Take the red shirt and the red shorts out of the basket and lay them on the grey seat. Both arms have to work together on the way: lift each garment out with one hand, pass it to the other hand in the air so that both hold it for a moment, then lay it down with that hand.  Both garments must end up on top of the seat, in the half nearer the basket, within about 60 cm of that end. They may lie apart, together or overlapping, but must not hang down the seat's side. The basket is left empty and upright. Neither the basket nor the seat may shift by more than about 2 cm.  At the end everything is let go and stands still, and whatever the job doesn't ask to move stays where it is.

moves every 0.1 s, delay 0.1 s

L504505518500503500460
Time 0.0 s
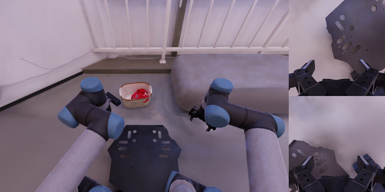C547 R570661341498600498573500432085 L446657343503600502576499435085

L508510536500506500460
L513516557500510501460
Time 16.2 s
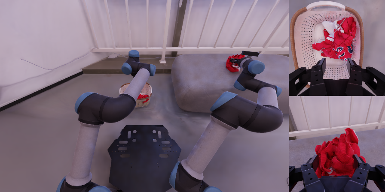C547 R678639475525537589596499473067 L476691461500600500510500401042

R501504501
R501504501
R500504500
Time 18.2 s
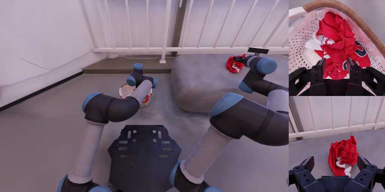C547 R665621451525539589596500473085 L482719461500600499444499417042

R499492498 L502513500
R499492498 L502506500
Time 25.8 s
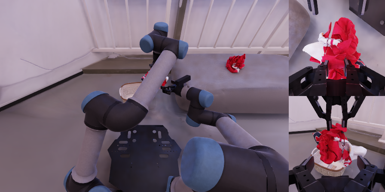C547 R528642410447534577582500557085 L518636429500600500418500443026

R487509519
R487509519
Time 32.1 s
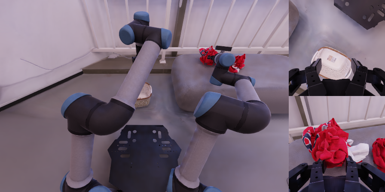C547 R630634474524546586596500473032 L493623424500600500418500443059

R500505494
hold
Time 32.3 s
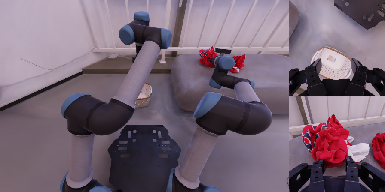C547 R629636472524546586596500473032 L493623424500600500418500443059

hold
hold
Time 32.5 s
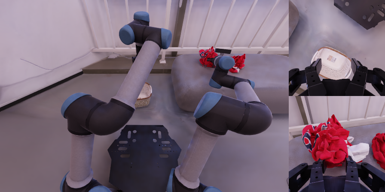C547 R629636472524546586596500473032 L493623424500600500418500443059

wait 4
R500500500500500500540
R500500500500500500540
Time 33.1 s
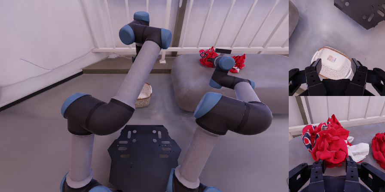C547 R629636472524546586596500473032 L493623424500600500418500443059

R500500500500500500540
R500500500500500500540
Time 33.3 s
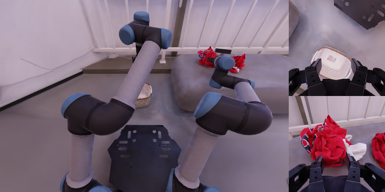C547 R629636472524546586596500473047 L493623424500600500418500443059

R500500500500500500532
R500500500500500500520
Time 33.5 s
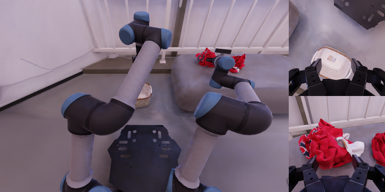C547 R629636472524546586596500473065 L493623424500600500418500443059

R500500500500500500508
hold
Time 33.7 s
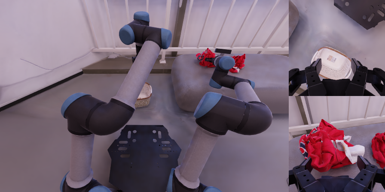C547 R629636472524546586596500473085 L493623424500600500418500443059

hold
hold
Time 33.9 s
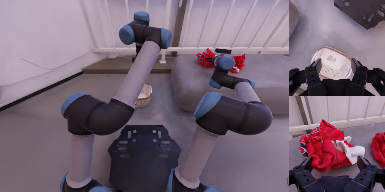C547 R629636472524546586596500473085 L493623424500600500418500443059

hold
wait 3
R498494491
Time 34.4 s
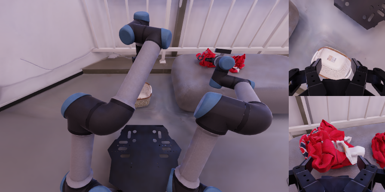C547 R629636472524546586596500473085 L493623424500600500418500443059

R496488482
R492478471
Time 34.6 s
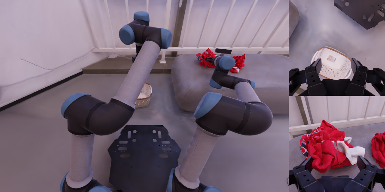C547 R629635470524546586596500473085 L493623424500600500418500443059

R489473466
R481462459
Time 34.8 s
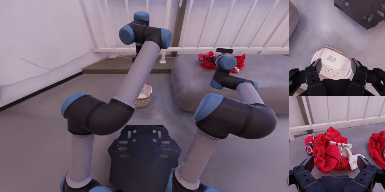C547 R627631465524546586596500473085 L493623424500600500418500443059

R475454456
R474454460
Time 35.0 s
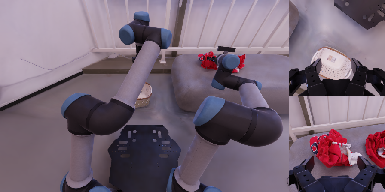C547 R624624457524546586596500473085 L493623424500600500418500443059

R477460467
R486478482
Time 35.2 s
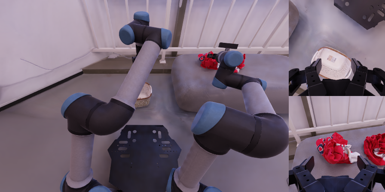C547 R619616450524545586596500473085 L493623424500600500418500443059

R493491493
hold
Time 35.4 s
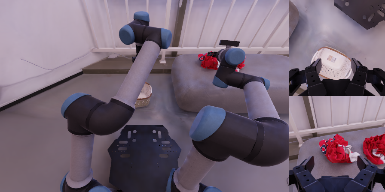C547 R617612447524545586596500473085 L493623424500600500418500443059

hold
hold
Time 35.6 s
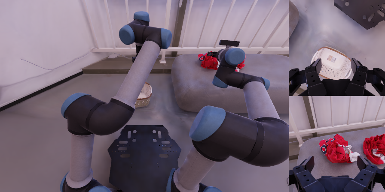C547 R617612447524545586596500473085 L493623424500600500418500443059

hold
hold
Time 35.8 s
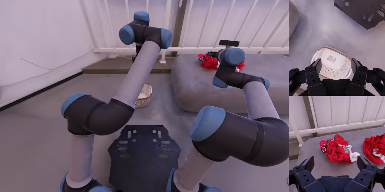C547 R616612447524545586596500473085 L493623424500600500418500443059

hold
hold
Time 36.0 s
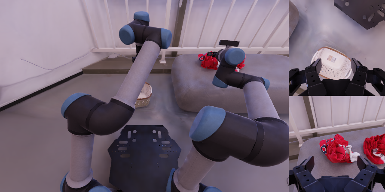C547 R616612447524545586596500473085 L493623424500600500418500443059

hold
hold
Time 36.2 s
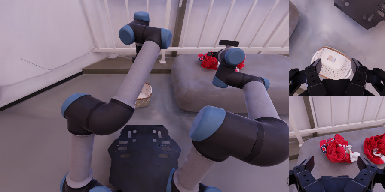C547 R616612447524545586596500473085 L493623424500600500418500443059

hold
hold
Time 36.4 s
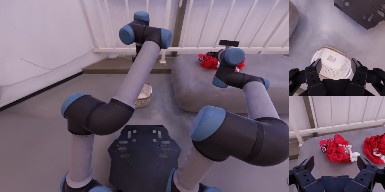C547 R616612447524545586596500473085 L493623424500600500418500443059

hold
hold
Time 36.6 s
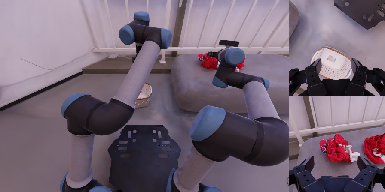C547 R616612447524546586596500473085 L493623424500600500418500443059

hold
hold
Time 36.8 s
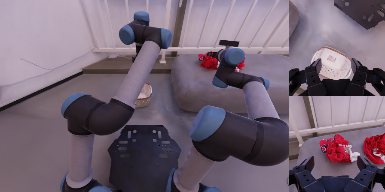C547 R616612447524546586596500473085 L493623424500600500418500443059

done
